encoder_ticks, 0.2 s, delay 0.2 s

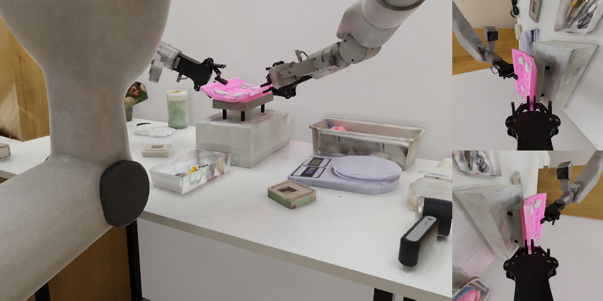R joints 76 41 -102 -65 -38 -47 -19, 512 -42 175, 12 90 -41, -4 42 91, 6. L joints -76 48 103 -77 32 -38 13, 503 84 176, 28 -87 -41, -4 42 -91, 6. Camera -434 -532 325, 81 52 -28, 54 -84 0
2914,2513,883,1305,1615,1509,1828,6,1179,2599,3220,1166,2416,1617,2191,6

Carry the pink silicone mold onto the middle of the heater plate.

2907,2506,882,1319,1606,1512,1815,0,1186,2593,3222,1178,2424,1620,2202,0
